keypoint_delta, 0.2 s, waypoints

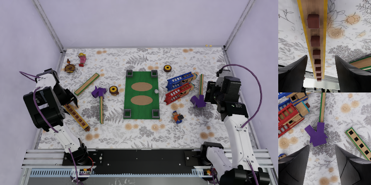R 350 769 439, 9 62 78, 99 -1 -11, 48. L -386 899 426, 8 99 -7, 71 -1 70, 54. Camera 944, -1 86 51, 100 1 0

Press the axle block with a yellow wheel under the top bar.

R500502500493503499502504498 L532451499502500505485502510
